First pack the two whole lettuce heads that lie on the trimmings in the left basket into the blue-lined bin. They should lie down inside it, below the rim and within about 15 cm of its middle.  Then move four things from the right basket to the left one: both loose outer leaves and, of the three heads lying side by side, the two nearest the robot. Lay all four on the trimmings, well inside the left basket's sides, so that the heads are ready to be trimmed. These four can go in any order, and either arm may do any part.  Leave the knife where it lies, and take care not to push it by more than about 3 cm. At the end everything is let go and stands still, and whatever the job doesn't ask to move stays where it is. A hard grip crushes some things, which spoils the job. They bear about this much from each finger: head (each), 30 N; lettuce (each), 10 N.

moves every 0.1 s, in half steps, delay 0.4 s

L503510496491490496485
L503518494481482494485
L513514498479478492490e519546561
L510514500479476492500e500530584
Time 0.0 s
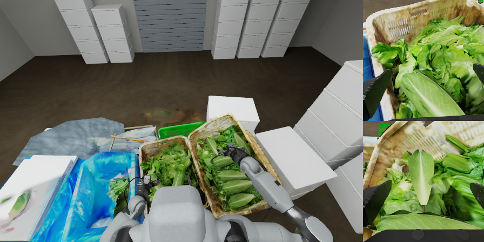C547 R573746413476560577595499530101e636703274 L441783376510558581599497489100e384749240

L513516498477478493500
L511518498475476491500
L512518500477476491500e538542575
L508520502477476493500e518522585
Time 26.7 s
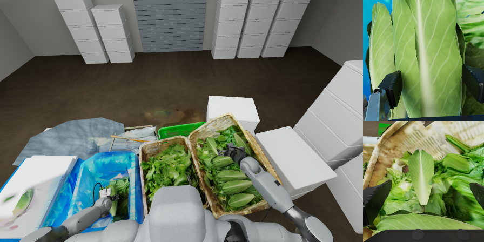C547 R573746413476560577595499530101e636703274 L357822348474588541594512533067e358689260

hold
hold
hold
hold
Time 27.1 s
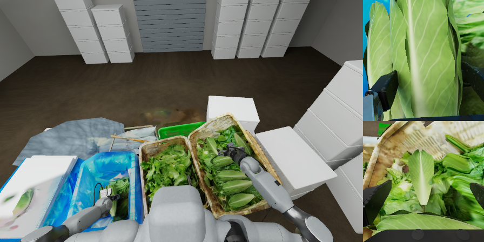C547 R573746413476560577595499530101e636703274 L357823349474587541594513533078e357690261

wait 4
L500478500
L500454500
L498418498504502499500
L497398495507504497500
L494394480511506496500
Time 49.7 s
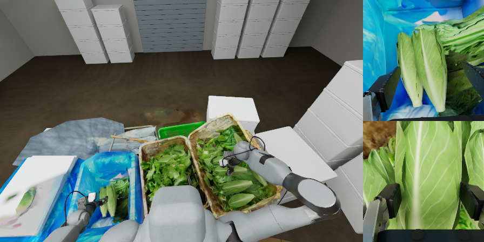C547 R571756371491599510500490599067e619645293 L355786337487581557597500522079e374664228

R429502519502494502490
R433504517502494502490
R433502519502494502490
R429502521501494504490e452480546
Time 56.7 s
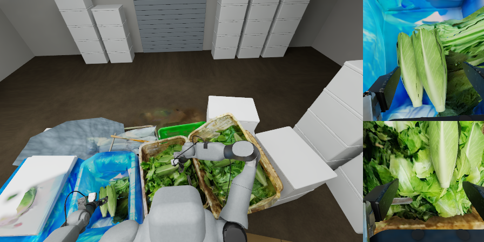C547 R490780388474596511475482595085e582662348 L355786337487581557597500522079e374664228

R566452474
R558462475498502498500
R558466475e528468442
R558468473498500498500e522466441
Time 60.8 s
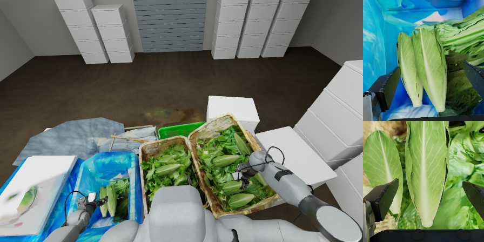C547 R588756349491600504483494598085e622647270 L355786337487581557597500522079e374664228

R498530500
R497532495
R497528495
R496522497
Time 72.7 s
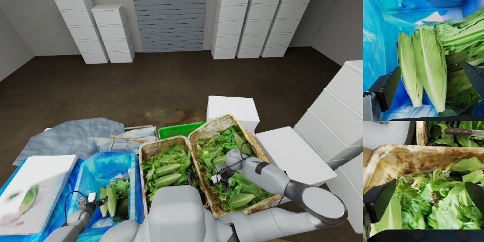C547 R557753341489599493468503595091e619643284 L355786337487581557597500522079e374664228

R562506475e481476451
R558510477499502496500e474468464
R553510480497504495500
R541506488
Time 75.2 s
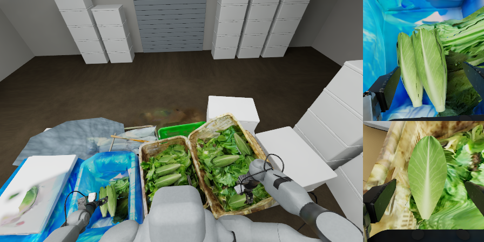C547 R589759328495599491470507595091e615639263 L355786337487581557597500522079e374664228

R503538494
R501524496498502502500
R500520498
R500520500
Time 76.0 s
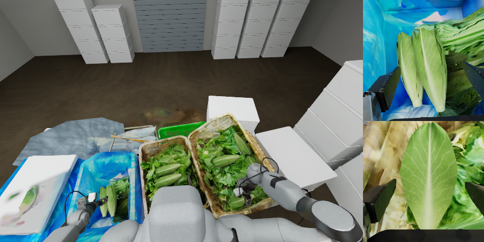C547 R591773328495599488472510596091e621645272 L355786337487581557597500522079e374664228

R500516498
R500508498498502500495
R500504498498502500495
R498502500500500500495
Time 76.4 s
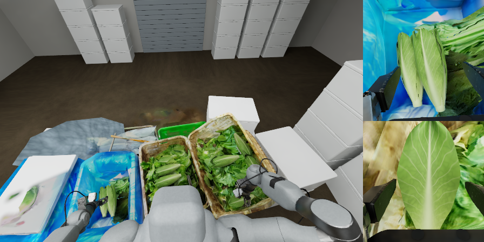C547 R591776328495599488472510596091e622646273 L355786337487581557597500522079e374664228

R498502500500500500495
R498500500500500500495
R496500497498500502495
R496500497498500502495
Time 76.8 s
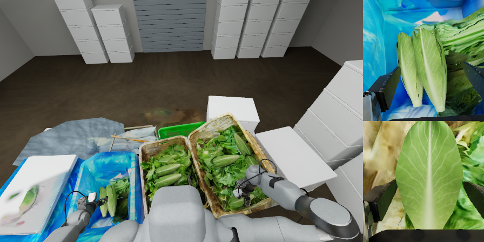C547 R592778328495599488473511596087e622647274 L355786337487581557597500522079e374664228

R500502500500500500495
R500500500500500500495
R500500500500500500495
R500500500500500500495
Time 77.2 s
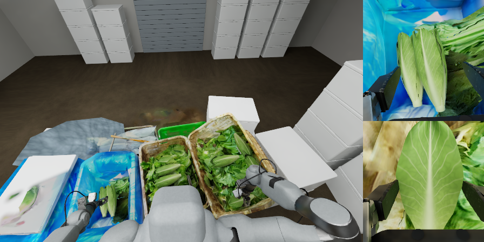C547 R591778327495599487473511596081e623647274 L355786337487581557597500522079e374664228

R500500500500500500495
R500500500500500500495
hold
hold
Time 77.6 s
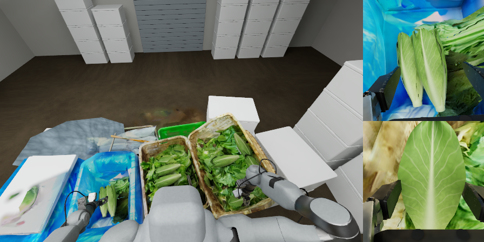C547 R591778328495599487473511596075e623647274 L355786337487581557597500522079e374664228

hold
hold
hold
hold
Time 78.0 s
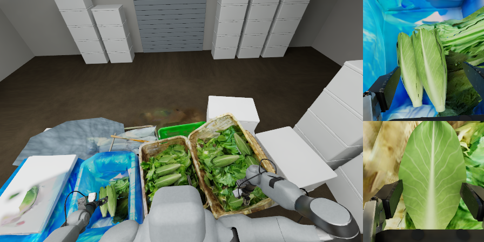C547 R591778328495599487473511596072e622647274 L355786337487581557597500522079e374664228

hold
R496472501500500500495
R491446502500500500509
R475422511
R457412512502498500500
R446434516
R442462517504496503500
R434486514e495492534
R430498515e495492548
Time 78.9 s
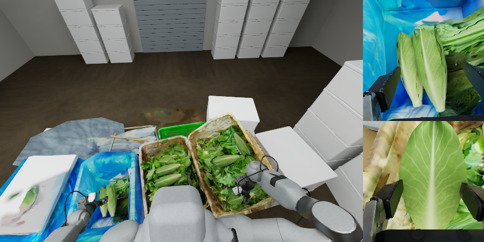C547 R587766328494599486474512596072e619643271 L355786337487581557597500522079e374664228

R433502511500496502500
R433502511
R430502513499498504500
R431504511
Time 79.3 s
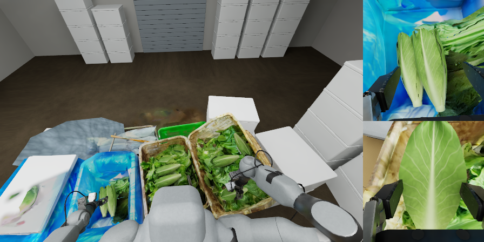C547 R575759332493599488473509596072e618641273 L355786337487581557597500522079e374664228

R433504511500496502500
R431504511500496502500
R434504514
R435504512500496502500
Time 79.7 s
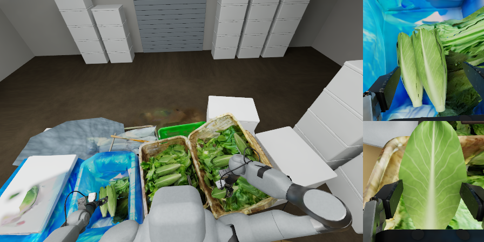C547 R561759335491599488472509596072e617641284 L355786337487581557597500522079e374664228

R432504515501498504500
R434504516
R436508516500498502500
R434510516
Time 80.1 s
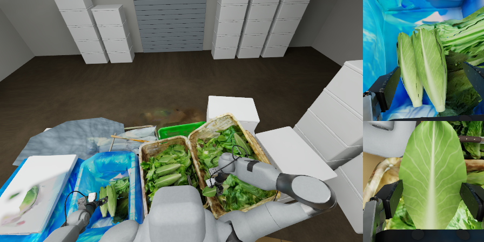C547 R546760338489599488470508595072e613639296 L355786337487581557597500522079e374664228

R436510514500498502500e446484557
R436516516501496504500e442486556
R436522516
R438522512
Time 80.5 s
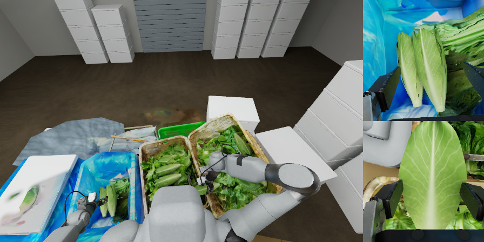C547 R532761341487598489470507595072e605637308 L355786337487581557597500522079e374664228

R438528514500498502500
R438534514501498504500
R443534511e441508550
R445538512500498502500e437508549
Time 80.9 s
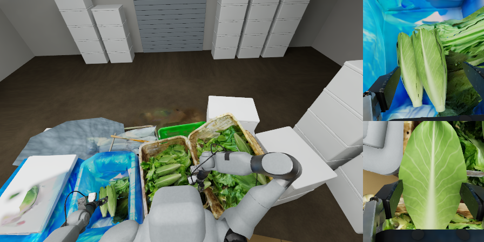C547 R519764344485598489468506595072e594635320 L355786337487581557597500522079e374664228

R446544514501496504500
R449546510
R451548509
R451550511500498502500
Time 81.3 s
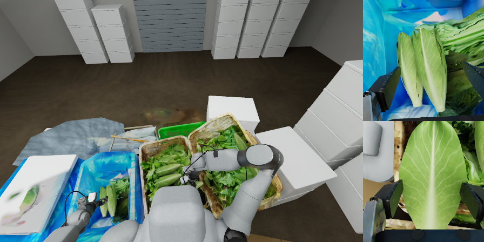C547 R506771346483598489467504594072e584638331 L355786337487581557597500522079e374664228

R453552509499498504500
R453552509
R453554509499500504500
R453552509
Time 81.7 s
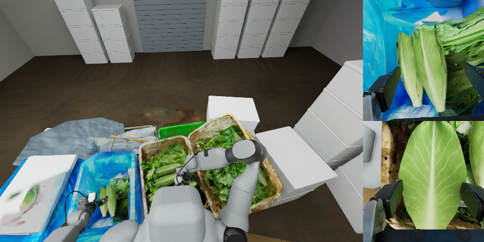C547 R496781349481598490466503594072e574644341 L355786337487581557597500522079e374664228

R456554508500498502500
R453556511501498504500e479570535
R455554512e488576532
R460558506
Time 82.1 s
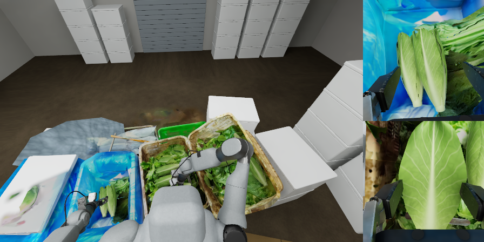C547 R487791351478597490465502594072e566653350 L355786337487581557597500522079e374664228

R464560507500498502500
R472556507
R484538507e504554513
R491532504e517552509
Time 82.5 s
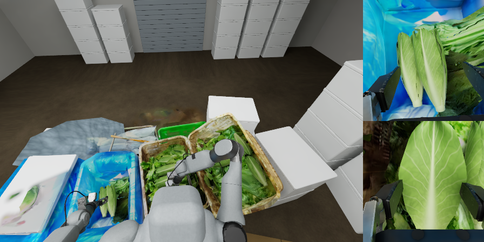C547 R478803353477597490464501593072e561666356 L355786337487581557597500522079e374664228

R490530500
R494530499
R496524501500500502500
R498520502e510528502
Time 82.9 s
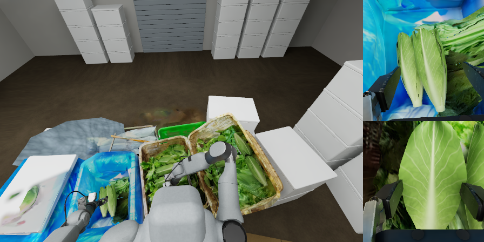C547 R473812354476597490463501593072e557676360 L355786337487581557597500522079e374664228

R500518502e512528502
R498514500
R498514500
R498516502
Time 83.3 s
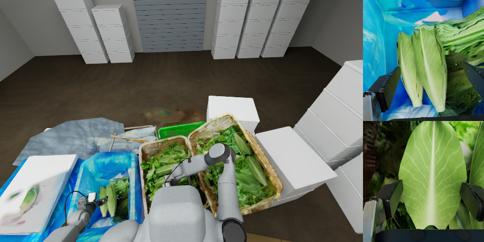C547 R472818354475596490463501593072e557682361 L355786337487581557597500522079e374664228

R498512502
R500506502500500500515e508516500
R500502502500500500515e510512500
R500500500500502500511
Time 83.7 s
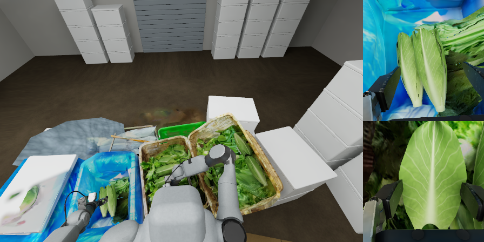C547 R472821354475596489463501593072e558687361 L355786337487581557597500522079e374664228

hold
hold
hold
hold
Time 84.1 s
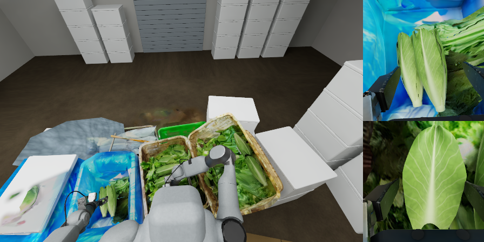C547 R472822354475596490463501593085e559689361 L355786337487581557597500522079e374664228

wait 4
R500474500
R500446500
R501410506
R506390509
R515382517
R522384521
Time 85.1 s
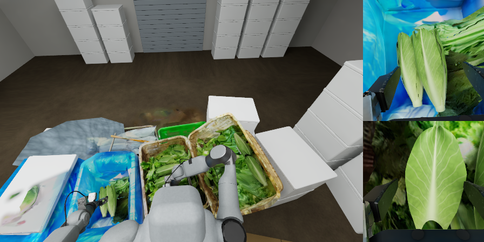C547 R472819354476596490464501593087e560686361 L355786337487581557597500522079e374664228

R522402521e525412466
R517418518e512422468
R514458511
R505488505
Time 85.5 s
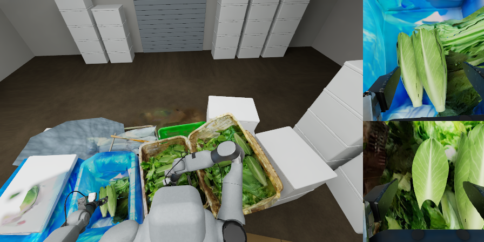C547 R475797356475596489464501593087e566672357 L355786337487581557597500522079e374664228

hold
hold
hold
hold
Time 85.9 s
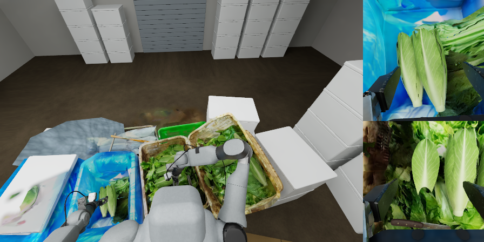C547 R478784359475596490464500593087e570660352 L355786337487581557597500522079e374664228

hold
hold
hold
hold
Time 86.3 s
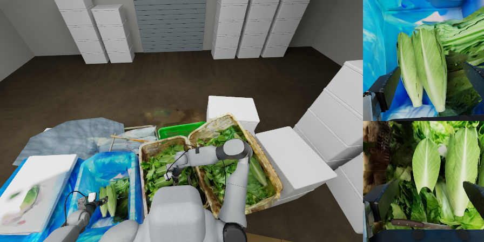C547 R478784358475596490464500593087e570660352 L355786337487581557597500522079e374664228

hold
hold
hold
hold
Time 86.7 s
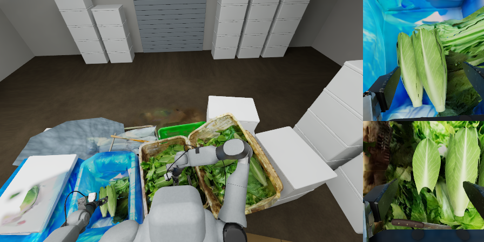C547 R478784358475596490464500593087e570660352 L355786337487581557597500522079e374664228

hold
hold
hold
hold
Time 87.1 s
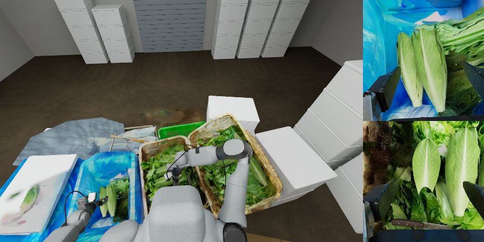C547 R478784358475596490464500593087e570660352 L355786337487581557597500522079e374664228

done
